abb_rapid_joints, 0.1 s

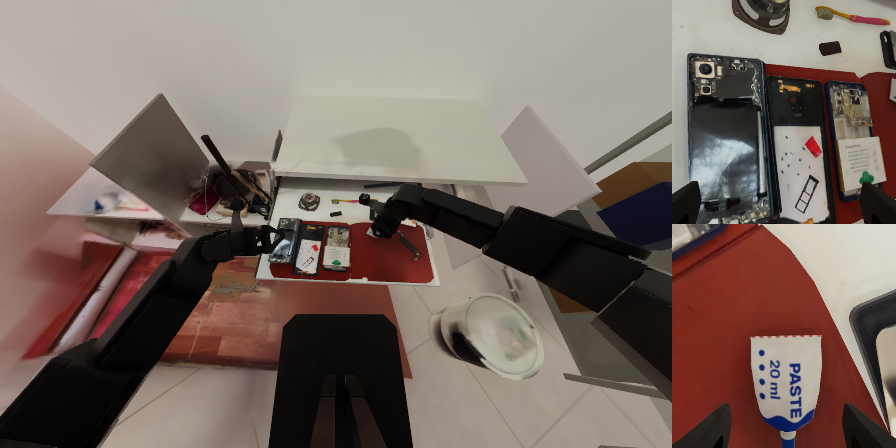R joints -40 32 69 -85 -48 9 69, 515 -124 49, 8 15 -99, 86 -51 -1, 58. L joints -9 -34 -13 115 58 14 -51, 446 204 125, 52 -48 -70, -17 -87 47, 83. Torso joints 13. Base. Camera 217 23 593, 50 0 -87, 0 -100 0
T_ROB_R: MoveAbsJ [-39.7,32.0,69.0,-85.4,-47.9,9.2,68.5], vmax, fine, tool0;
T_ROB_R: g_MoveTo 57.9;
T_ROB_L: MoveAbsJ [-9.1,-34.3,-13.0,115.1,58.0,13.9,-51.4], vmax, fine, tool0;
T_ROB_L: g_MoveTo 83.0;
Set_torso [13.1];
Set_base [0.0,0.0,0.0];

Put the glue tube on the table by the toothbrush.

T_ROB_R: MoveAbsJ [-39.7,31.9,69.5,-85.2,-47.8,9.6,67.5], vmax, fine, tool0;
T_ROB_R: g_MoveTo 59.3;
T_ROB_L: g_MoveTo 83.6;
